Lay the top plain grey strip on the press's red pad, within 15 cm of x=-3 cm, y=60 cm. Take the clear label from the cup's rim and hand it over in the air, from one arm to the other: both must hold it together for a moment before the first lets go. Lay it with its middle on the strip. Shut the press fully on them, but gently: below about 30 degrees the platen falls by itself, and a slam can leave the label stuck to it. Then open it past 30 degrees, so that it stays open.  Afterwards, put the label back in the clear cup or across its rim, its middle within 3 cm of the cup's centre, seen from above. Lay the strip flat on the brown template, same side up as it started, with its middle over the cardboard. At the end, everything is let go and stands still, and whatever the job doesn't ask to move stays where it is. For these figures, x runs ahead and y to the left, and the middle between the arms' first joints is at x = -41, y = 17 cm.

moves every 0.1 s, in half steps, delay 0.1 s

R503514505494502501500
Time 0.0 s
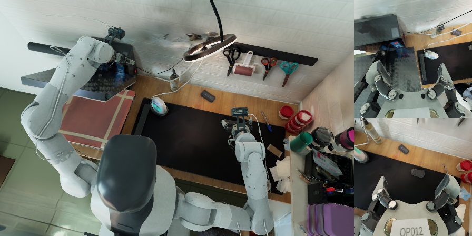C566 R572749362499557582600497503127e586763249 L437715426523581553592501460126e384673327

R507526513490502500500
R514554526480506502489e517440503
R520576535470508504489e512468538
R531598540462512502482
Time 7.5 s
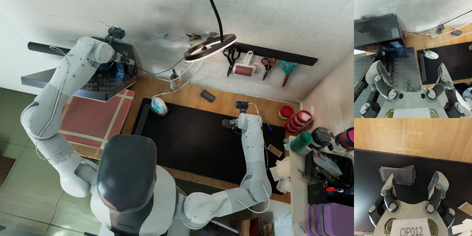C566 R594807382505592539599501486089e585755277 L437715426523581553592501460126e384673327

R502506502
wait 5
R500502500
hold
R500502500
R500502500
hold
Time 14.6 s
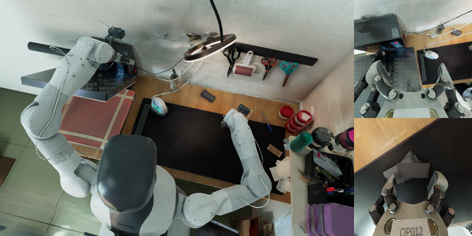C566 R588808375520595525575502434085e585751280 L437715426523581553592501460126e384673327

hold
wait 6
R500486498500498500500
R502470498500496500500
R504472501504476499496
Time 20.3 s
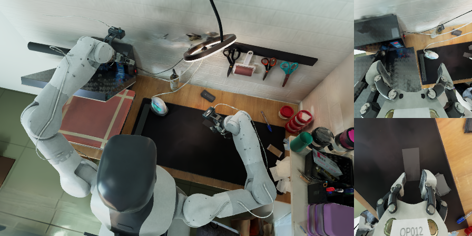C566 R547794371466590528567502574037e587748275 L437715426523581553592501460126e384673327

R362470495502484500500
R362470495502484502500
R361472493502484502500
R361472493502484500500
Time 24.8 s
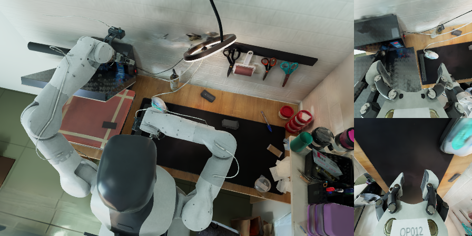C566 R481781359512597521531476592048e547711314 L437715426523581553592501460126e384673327

R639516478507512464506
R636518475505512468500
R635516473506512472506e540464446
R637514471507512474500e541468442
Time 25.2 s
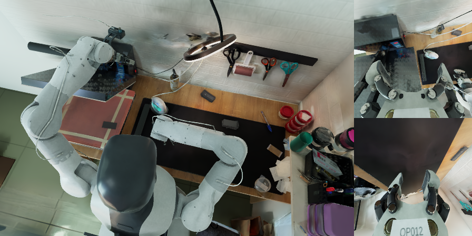C566 R505784355534591524532465588054e554705306 L437715426523581553592501460126e384673327

R638510468508512478508
R636510465506512482506
R632510459505510487511
R632508457504510489508e558494410
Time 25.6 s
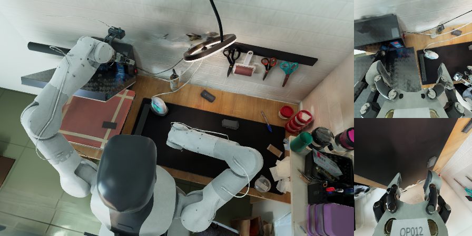C566 R536786349550583526532455583064e566703291 L437715426523581553592501460126e384673327

R629508454505510493513e557500396
R631504453507510494510
R630508450506510499514
R628508450506510499510
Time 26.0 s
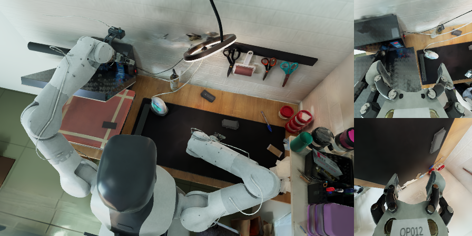C566 R559787342555579526534450580078e577706273 L437715426523581553592501460126e384673327

R626508450504510499514e541566368
R624510449504510501509e529586367
R617508436497512507511
R606510420490514512507
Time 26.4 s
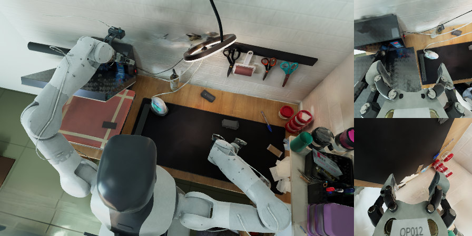C566 R585789332557578525538448577093e585718247 L437715426523581553592501460126e384673327

R586504406480514521507e453426416
R584502376467516526500e433376435
R574490369460518523500
R542498381459516527500
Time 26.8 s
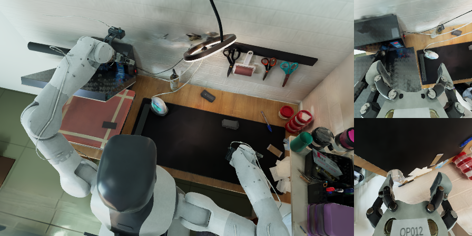C566 R600790312545589505550470581101e578711232 L437715426523581553592501460126e384673327

R530498400465514526500e463438510
R528498412468512521500e470442521
R520508442478506513500
R510520471491504506500
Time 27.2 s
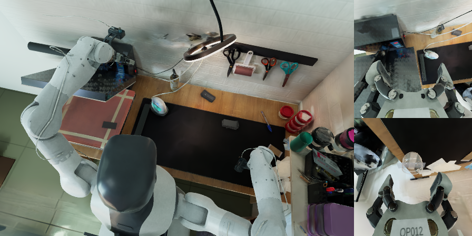C566 R606790291528593478560500580101e572700232 L437715426523581553592501460126e384673327

R500516490
R499508496e499494506
Re497494507
hold
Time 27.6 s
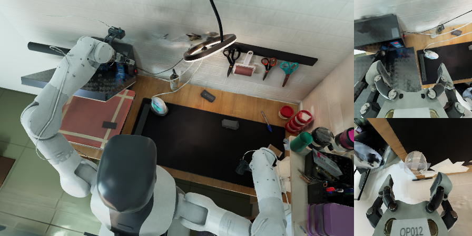C566 R606792290527594477560502580101e572700233 L437715426523581553592501460126e384673327

hold
hold
R502514502498502500500
R505528503498504498500
R503534505498504498500
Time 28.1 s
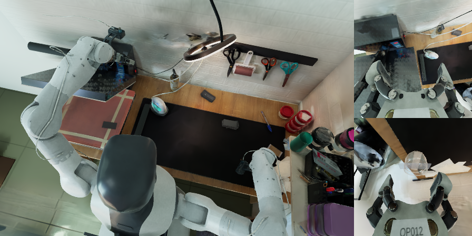C566 R606795290527593476562502578101e573700235 L437715426523581553592501460126e384673327

R501534506500504500500
R501530504e506500519
R498524500e502494518
R501512496498500500477
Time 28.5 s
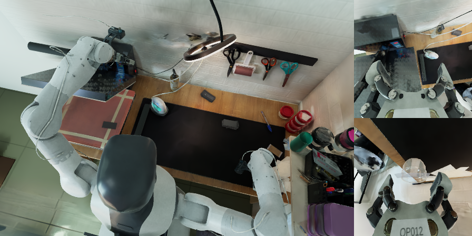C566 R607800291526593476563502577101e575702237 L437715426523581553592501460126e384673327

R500504498498500500477
R500500500500500500484
R498500502500500500493
R498500502500500500493
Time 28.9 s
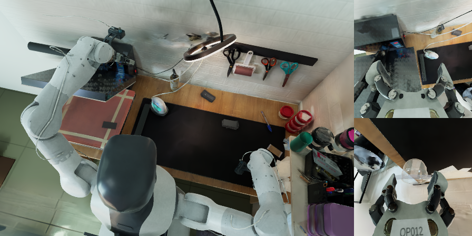C566 R607802291527593475563503577085e575701239 L437715426523581553592501460126e384673327

R498500502500500500493
hold
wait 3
R500482500 L508500490502500498500
R500464500 L517502482503502495500
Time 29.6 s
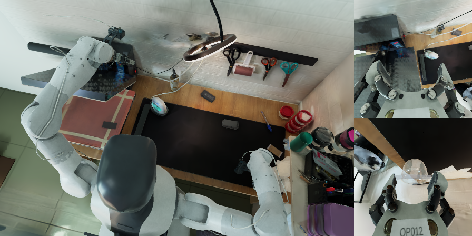C566 R606801291526593475564503577085e575701239 L437715426523581554592501460126e384673326

R469458527509496504490 L533502462504504491494
R436464553518494508490 L544504450505504487494
R407474573523492511504e478472503 L552504440507504484491
R398480579525492511500e483476508 L554506435507504484494
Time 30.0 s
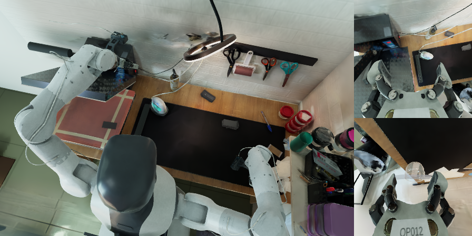C566 R595794300521597485562498578085e571697238 L445716418531576557591494459119e378672322

R394482578525488513490 L555506433507506484491
R392480576526486517490 L557506432507506484494
R392472578529486520504 L555506433507506484491
R392468578532484524500 L555506433509506484494
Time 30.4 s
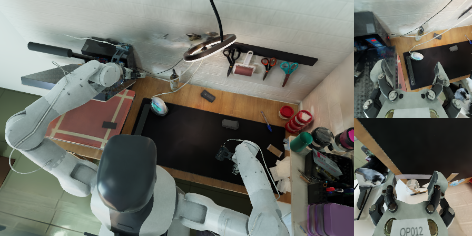C566 R573790315509599505557491582085e571696237 L456717406541569560589486456110e372672317

R394464576533482528500 L555506433509506484491
R393460574535480529490 L557508432507506484494
R393456574535478531490 L558512434506506482490
R393454572536478533504 L558516436508506482493
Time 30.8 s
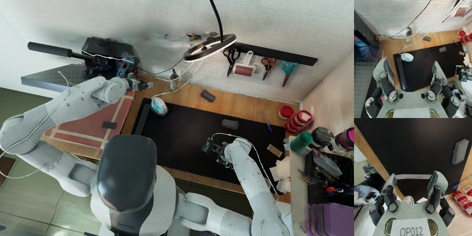C566 R551782330486595528548482586085e575703236 L468718393551559562585477453099e368674316

R393454572536478533500 L557528443510508481489
R392456570536478533500 L558538449512512481492
R390456569536478533500 L556552457512512479488
R390456567534478534500 L555558462512514479492
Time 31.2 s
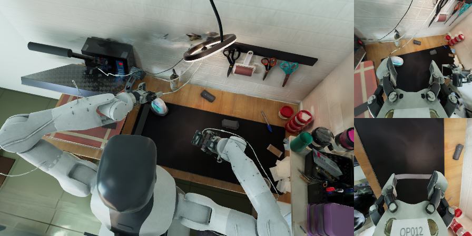C566 R529771345459578547541470586085e582714240 L480723384563544564578470445086e368676320

R393460564534478534500 L551570471510514481488
R401464562534478534500e517524562 L549574481512514481492
R411470552533480532500e515524558 L544580486512514481488
R417474544535482531500 L541586489510514481492
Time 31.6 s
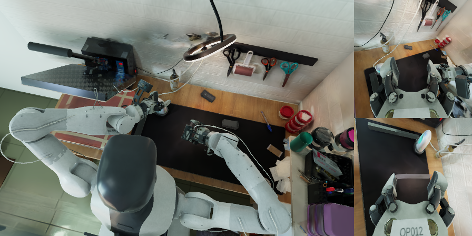C566 R509762357436552556537456582085e586720251 L490734381575525562566465434073e372681330

R426478536535482531500 L524578489506518482488
R431484531535482531500 L509572486506520482492
R438486528535482529500 L481552488504520481489
R442490525535482529500 L464544483499524484492
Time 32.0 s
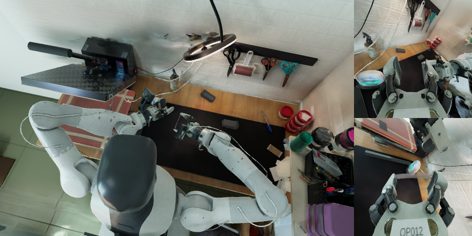C566 R497756363422522558538444573084e586722262 L494744378585511552552462423061e376687339

R446490524537484529500e490532588 L442522486497524484490
R445494522535486529500e485542593 L430512486497522486494
R445490522535486531500 L432504490496520489493
R445492522537484529500 L441504490496518491500
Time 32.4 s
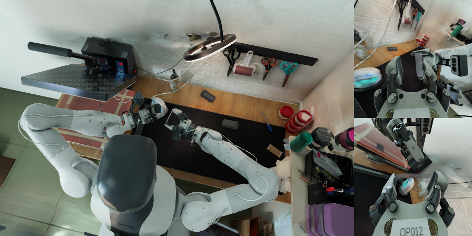C566 R485751368414484549545433559084e583728282 L482748372595500532529456415050e364695338

R457496519529486522500 L456500497498510492500
R466498515522490518500 L469502500499506494500
R484500510512496510500 L486500501
R495502503 L495502505
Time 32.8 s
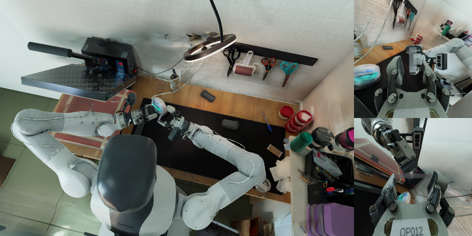C566 R478750370414467538550430551084e578734295 L476747371596496526522454414047e357699334

hold
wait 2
L508506500
L518514498
L528520498
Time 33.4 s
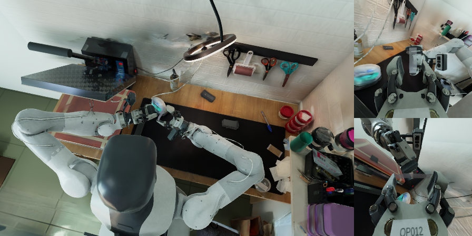C566 R478750370414466538550430551084e577735296 L477748371596496526522454414047e358699335

L530522498
L526518496
L520514498
L510508498500500500470
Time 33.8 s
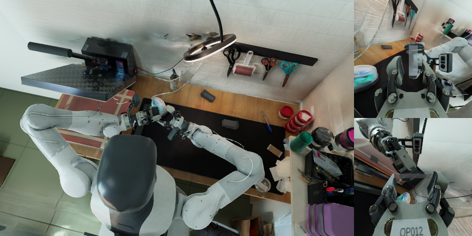C566 R478750370414466538550430550084e577735296 L483752371596496526522454414047e363699341

L504502499500500500470
L502500500500500500481
L500500502500500500493
L500500502500500500493
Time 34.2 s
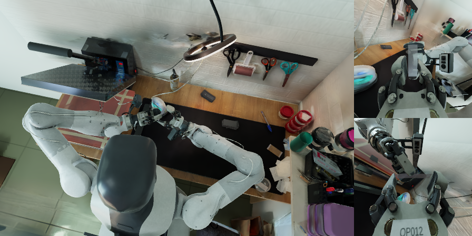C566 R478750370414466538550430550084e577735296 L483753371597496526522454414025e365700342

L498500502500498500493
hold
hold
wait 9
R500500500500500500520
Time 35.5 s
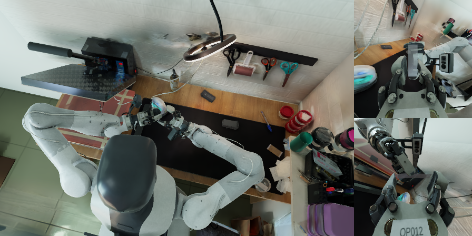C566 R478750370414466538550430550084e577735296 L483753371596496526522454414025e365700342

R500500500500500500520
R500502502500500498514
R501502504 L503500495
R501502504 L503500495
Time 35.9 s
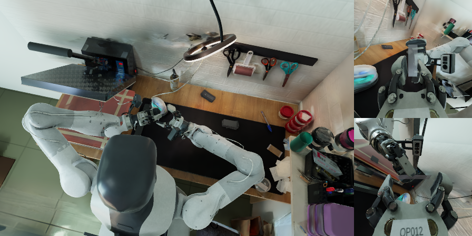C566 R478750370414466538550430550103e577734296 L483753371596497527523454414025e364700342

R500504502
hold
R515512501
R530520498
R548538496491502496500
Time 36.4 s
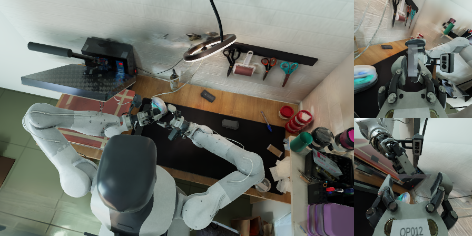C566 R480751370414466537550429550103e578734294 L483753371596497527522454414025e365700342

R556548494481504490500
R538540494469506480500 L485510497505504505490
R513524493462508473500 L470520494513506512490
R497510488462506473490e519464445 L442542496525506521490
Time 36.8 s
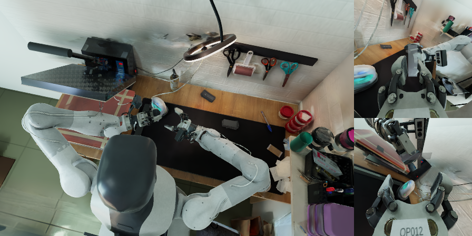C566 R488760370412483545544434561103e582732287 L482754370597498524521458412025e363700340

R497510488462504473490e514468452 L423556492533508528490
R496508491460506474487 L401562497531510532490
R496504491462506473493 L389558497532514534490
R496508489461504472490 L375546508526514533490
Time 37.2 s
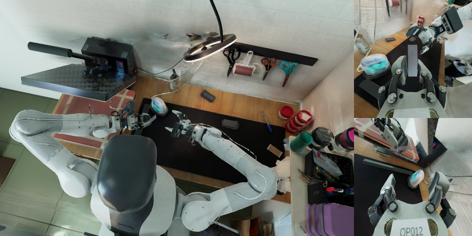C566 R487764369415515550536448578090e583724279 L466765366598513515517483403025e354698332

R496510491461504472493 L368534516519514531490
R494510491461504472490 L365526519517514533490
R494510491461504472493e475454516 L365524519515516534490
R497508495461504472489e468454523 L377520516514520538490
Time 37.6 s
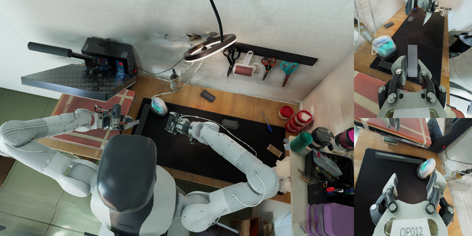C566 R486768367424550542530471591077e579713280 L437774366593537503502501400025e349693318

R495508497461504472493 L389518516515522542490
R497510497463506471490 L408512512515522542490
R497510497463506471493 L420510509513522540490
R500508498468504474491 L442504506509518531490e537462500
